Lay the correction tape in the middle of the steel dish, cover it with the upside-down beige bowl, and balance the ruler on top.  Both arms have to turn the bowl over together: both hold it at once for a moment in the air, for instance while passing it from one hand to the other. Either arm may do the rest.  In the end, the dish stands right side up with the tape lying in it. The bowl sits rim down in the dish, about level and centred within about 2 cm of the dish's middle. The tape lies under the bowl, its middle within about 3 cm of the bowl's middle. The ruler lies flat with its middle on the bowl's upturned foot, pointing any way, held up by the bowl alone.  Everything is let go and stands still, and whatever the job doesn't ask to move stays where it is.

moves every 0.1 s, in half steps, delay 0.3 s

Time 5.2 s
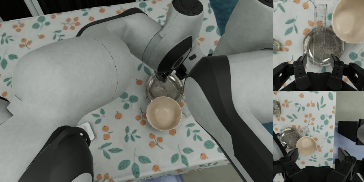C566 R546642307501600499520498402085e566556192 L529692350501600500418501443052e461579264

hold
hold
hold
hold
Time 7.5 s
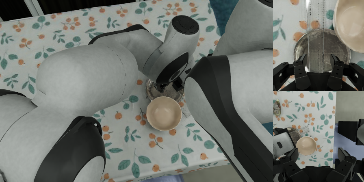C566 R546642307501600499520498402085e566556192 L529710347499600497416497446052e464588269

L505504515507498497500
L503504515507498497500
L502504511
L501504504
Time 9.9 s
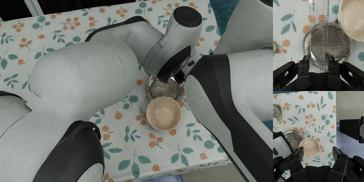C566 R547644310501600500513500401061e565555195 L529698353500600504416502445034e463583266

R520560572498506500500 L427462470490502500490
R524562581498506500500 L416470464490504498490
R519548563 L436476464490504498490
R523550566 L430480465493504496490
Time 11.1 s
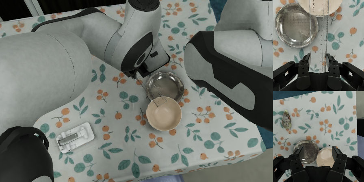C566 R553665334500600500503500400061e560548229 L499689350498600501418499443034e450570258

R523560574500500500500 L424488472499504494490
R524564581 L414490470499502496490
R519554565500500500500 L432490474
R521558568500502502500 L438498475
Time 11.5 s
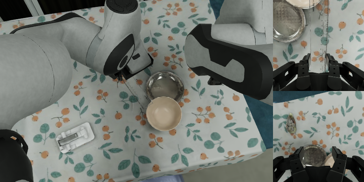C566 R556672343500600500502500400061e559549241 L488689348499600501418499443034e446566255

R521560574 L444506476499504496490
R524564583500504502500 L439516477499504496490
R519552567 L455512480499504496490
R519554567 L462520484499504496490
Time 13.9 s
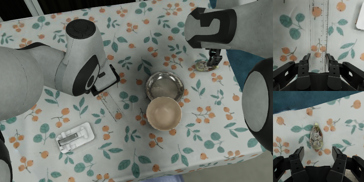C566 R565695371500600500496500400061e558564275 L467704343500600500418500443034e440567257

L499500506
hold
hold
R496498497
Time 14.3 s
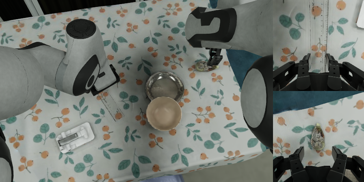C566 R565696371500600500497500400061e558564276 L468704343500600500417500444034e440567257

R496498497
R496498497
R496498497 L503500496
R496498497 L503500496
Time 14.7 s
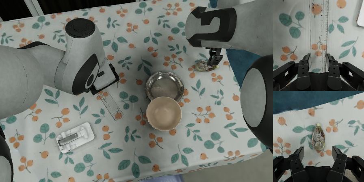C566 R565696372500600501497500400061e558564276 L467704344500600500417500444034e440567257

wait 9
R500522498 L500514498
R500546498498498500500 L498530498
R502566498 L500540498
R502578502 L500542502
R503576505500496500500 L500536508
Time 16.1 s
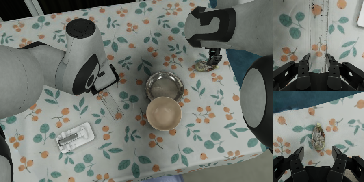C566 R565697371500600500497500400061e558565277 L467705343500600499417500445034e440568258

R503566507 L499528514504496499490
R504552509 L499518516506496499490
R504542511 L498514518506496499490
R503534513 L499510516506496499490
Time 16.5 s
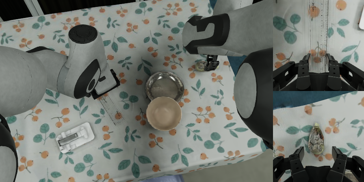C566 R564706370500600499497499400061e558568281 L468711341500600497416498445034e440570260

R503530515 L499510516506498499490
R503530515 L499508516506498499490
R503532515 L499506516506498499490
R505530515 L499504516506498501490
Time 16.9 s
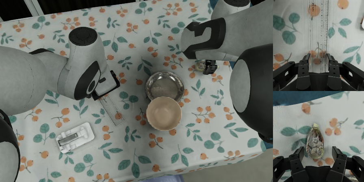C566 R564710370500600499498499400061e558570283 L468712342500600497417499445034e440571261

R505528515 L499502516506498501490
R505522515 L500502512
R503518517 L502502509
R503514517 L504502503
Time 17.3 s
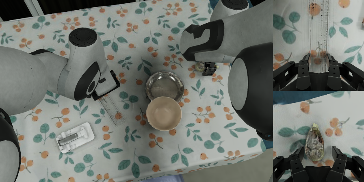C566 R564712370500600499498499400061e558571284 L467713343501600499417500445034e440571262

R503514517 L504502501
R503514515
R503514515
R503514513
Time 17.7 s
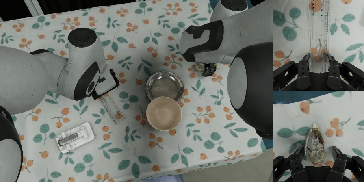C566 R564713370500600499498499400061e558572285 L467713344500600500417500444034e440572262

R502510509
R501506506
hold
hold
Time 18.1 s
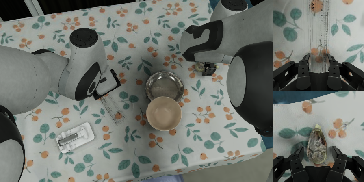C566 R565715371500600500499500400061e558573286 L467713344500600500417500444034e440572262

hold
hold
hold
hold
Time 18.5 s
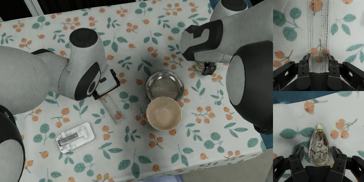C566 R565715372500600500499500400061e558574286 L467713344500600500417500444034e440572262

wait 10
R500498498500500500460 L500498498500500500514
R500500498500500500460 L500498498500500500514
R499500494500500500460 L500498498500500500514
R500504488498500500460 L500496498498500500507
R500506488498500500460 L500474498
R500506488498500500460 L500450498
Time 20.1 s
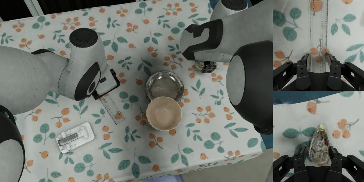C566 R565714373500600501499501400042e558574286 L467713344500600500417500444048e440572262

R499486487498500500460 L500418498
R497464487 L497390495
R488438481498506500490 L496372491
R480412479498512500490 L495364487
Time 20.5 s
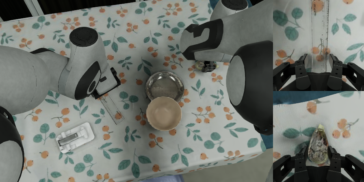C566 R565714373500600501499501400042e558573286 L468710345500600501417501444048e440570260

R461398473500524500490 L495378483
R446398464500532498490 L498394479
R432418453500538498490 L498432479
R426438446500542498490 L500462480495500497500
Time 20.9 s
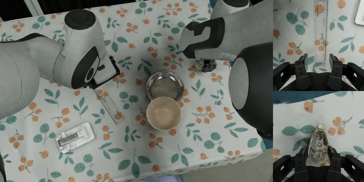C566 R562708371499600499495499400042e557570282 L468693346499600502417500444048e440564253

R442458453500536498490 L500486480495500497500
R442470453501538496490 L500496480493500496500
R440478455501540496490 L501498478493500496500
R449480463503536496490 L500498480493500494500
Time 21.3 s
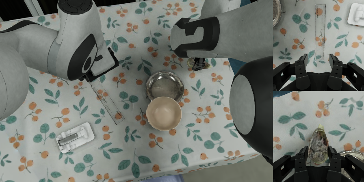C566 R551699365499600499478499402042e554564275 L467684346498600503417500444048e440560247

R442480463505536497490 L501496484
R440480465505538497490 L499494487
R447480471507534497490 L498494491
R448480473507532497490 L499494494
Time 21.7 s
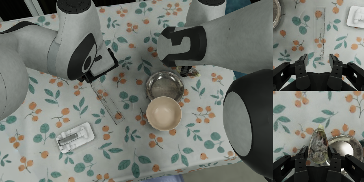C566 R541699358499600498462497408042e550561271 L468685345500600500417500444048e440560247

R458480477507530497490 L501496496
R465480480507528497490
R472480486507524497490
R483480494506516499490
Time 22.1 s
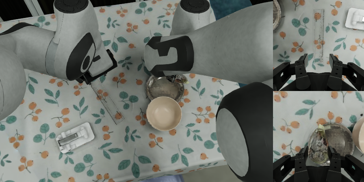C566 R531699353499600498448498414042e548560268 L467684344501600499417500444048e439559246

R488480498506514499490
R490482498506514499490
R488482498506514499490
R484482497506512499490
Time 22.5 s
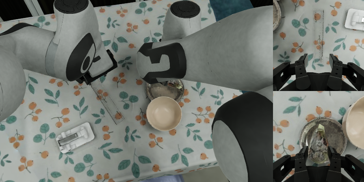C566 R527699350499600498442498419042e546559266 L467684343501600499417500444048e439559246

R482482496506512499490
R482482496506512499490
R488482500506512499490
R495482503506508499490
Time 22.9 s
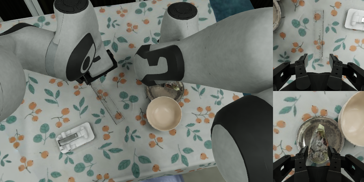C566 R525699349499600498438498421042e546559266 L467684343501600499417500444048e439559246

R499482506506506499490
R503482507506506499490
R502482509506506499490
R502482509506504499490
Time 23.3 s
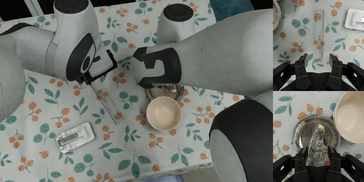C566 R523699348499600498436498423042e545559265 L467684343501600499417500444048e439559246

R501484506
R500490502
R500496500
hold
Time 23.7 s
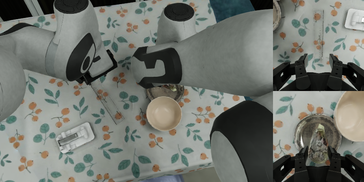C566 R523697349499600500435499424042e546558264 L467684343501600499417500444048e439559246

R504502501
R504502501
R504502503
hold
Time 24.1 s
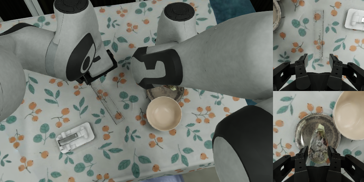C566 R523696349499600500434500425042e546558263 L467684343501600499417500444048e439559246

hold
hold
R500522502
R500544502
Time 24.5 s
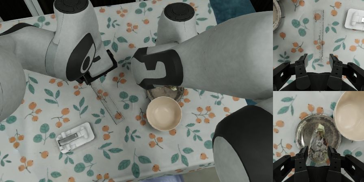C566 R523696349500600500435500424042e546558263 L467684343501600499417500444048e439559246

R498560502
R497568504
R495564503
R491548504
R489538506
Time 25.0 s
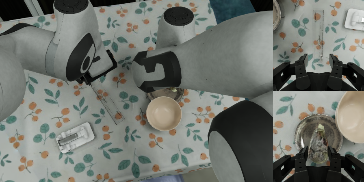C566 R524701349500600501435501424042e544559266 L467684343501600499417500444048e439559246

R488530508
R488528510
R488528510
R488528510
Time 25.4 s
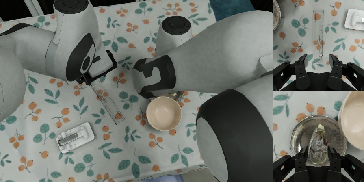C566 R525707348501600501435502424042e543562270 L467684343501600499417500444048e439559246

R487528512
R487528512
R487524512
R487518512
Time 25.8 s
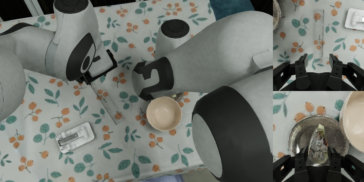C566 R525710348502600501435502424042e542563271 L467684343501600499417500444048e439559246

R487514514
R487510514
R489510514
R489510512
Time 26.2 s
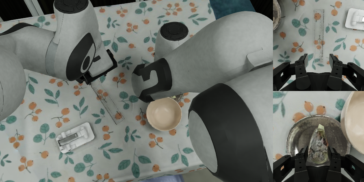C566 R525712348502600501436502424042e541564272 L467684344501600499417500444048e439559246

R492510511
R494508507
R499504504
hold
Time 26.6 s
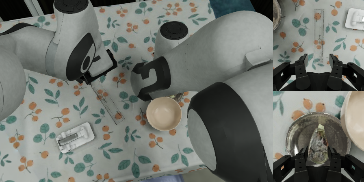C566 R523712349500600501434501425042e541565273 L467684344501600499417500444048e439559246

hold
R500496498
R499496496
R499496496
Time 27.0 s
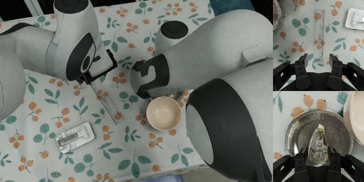C566 R523713350500600501435500424042e541566274 L467684344501600499417500444048e439559246

R501496496
R501496496
R501496496
R501496496
R501496496
R501496496
R501496496
R501496496
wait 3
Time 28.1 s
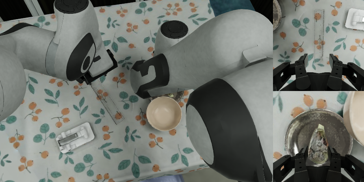C566 R523713349500600500435500424042e541565274 L468684343501600499417500444048e439559246

hold
hold
R502500498500502498514 L500500500500492502500
R500500498500502498514 L500498500500484502500
R500498500500502498514 L500498500498474502500
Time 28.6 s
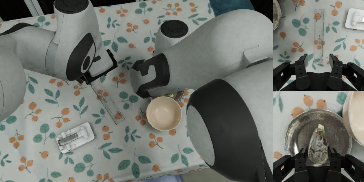C566 R523713349500600500435500424042e541565274 L468684344501600499417500444048e439559246

R500498500500502498507 L498498500496466499500
R502474500 L498498500496460499500
R502448500 L498498500494454499500
R502420500500500500500 L500498498492454498500
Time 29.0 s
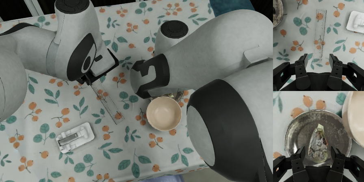C566 R523713349500600500435500424056e542565273 L468684344501600500424500435048e440559246

R504402499500500502500 L503498496492454498500
R507414497 L503500495492464500500
R514416493498498508529 L504500493490462500500
R520418490497498514529 L506500491488458500500
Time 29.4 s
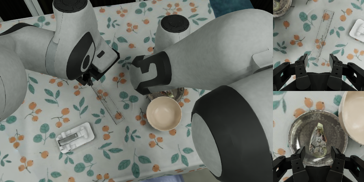C566 R522704350499600500434499425056e543562269 L467684344502600500441501419048e440560246

R530428486495498525525 L523500488488454498500
R536438485492498537517 L537502487488452498500
R540454484491496545508 L561508480490452498500
R540468484490496547500 L581510476490454500500
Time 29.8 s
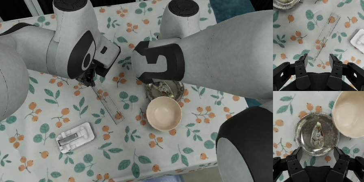C566 R524691349493600498434494426077e548556261 L468685344502600498459499409048e441560247

R529482488494496538500 L572510478490464500500
R522488490495496534500 L576510479490468500500
R516490491495496532500 L575512481490468498500
R518488493495496536500 L582512480490466498500
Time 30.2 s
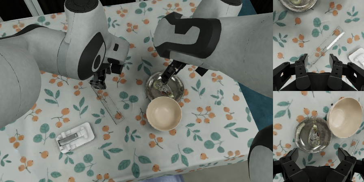C566 R530685346471595493436475427085e553554257 L478686341504600497481497402048e444561248

R516490499499496526500 L561510484492476498500
R522486504498496528500 L567510483492476500500
R521484506498498530500 L571510484492474498500
R523482507497498534500 L584512481492470498500
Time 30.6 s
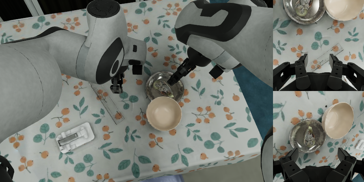C566 R533684343457590489441463428085e556554257 L490688339505600495496495400048e447562249

R522490511499498526500 L566510485494478499500
R528492512496498530500 L570510486494476499500
R528492512495498534500 L574512487494472499500
R528496514495498534500 L572512488494474499500
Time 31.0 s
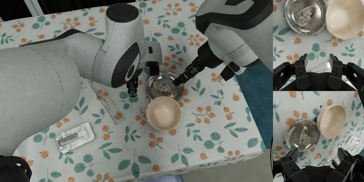C566 R536680341445582487447453429085e559554257 L500689336506600494509493401048e451564250

R538496512493498542500 L576512487494474499500
R543494511492498547500 L578514488494474499500
R547492510491498553500 L555510493496480499500
R551492511491500555500 L531506498496488497500
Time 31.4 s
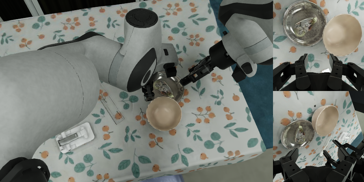C566 R539677339432572484456443431085e562555260 L511691333507600493522492403048e455565251

R553494511491500555500 L511502504498494498500
R553494511492500556500 L501500506
R551494511492500556500 L499498506
R549496512493498552500 L501498504
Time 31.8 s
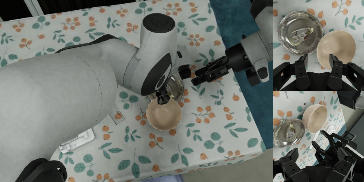C566 R545672336415550480473429435085e568559267 L518692332507599493529491405048e458567252

R540502514493498542500
R534506515495498536500
R529506516498500530500
R525506516498500528500
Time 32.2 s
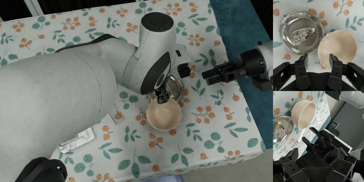C566 R551669334406526479492421439085e575566275 L517692332508599493530491405048e458567253

R526506514499500524500
R526504514499500524500
R524504513499500524500
R524504513499500524500
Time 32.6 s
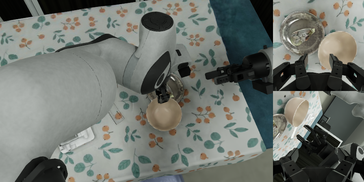C566 R554668334403513478502419442085e579571280 L518692333508599493530491405048e458567253

R520510512500500518500
R516514513501500515500
R511514515502500509500
R509512516503500507500
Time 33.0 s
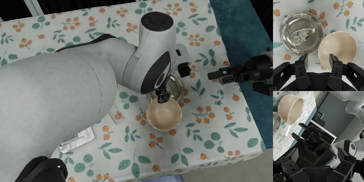C566 R556666333403504477510418444085e582574282 L518692333508599493530491405048e458567253

R509512516503502507500
R509512516503502507500
R508512512503502505500
R507510508
